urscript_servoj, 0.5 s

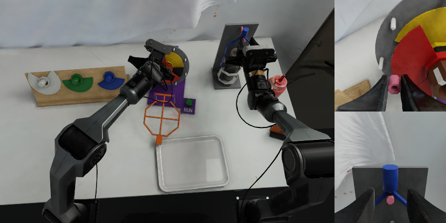R joints 6 101 -56 3 -38 -3, 518 -278 274, 100 2 -3, 2 -100 0, 34. L joints -37 123 -107 32 49 -27, 496 42 182, 67 3 -74, -30 -90 -31, 13. Camera -5 -8 871, 42 0 -91, -2 -100 -1
servoj([0.1002, 1.7655, -0.9772, 0.0599, -0.6626, -0.0528]) # right
rq_move(168) # right
servoj([-0.6428, 2.1472, -1.8609, 0.5577, 0.8518, -0.4707]) # left
rq_move(222) # left

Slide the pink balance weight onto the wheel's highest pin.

rq_move(169) # right
servoj([-0.7267, 2.1659, -1.9074, 0.7787, 0.6685, -0.7524]) # left
rq_move(239) # left
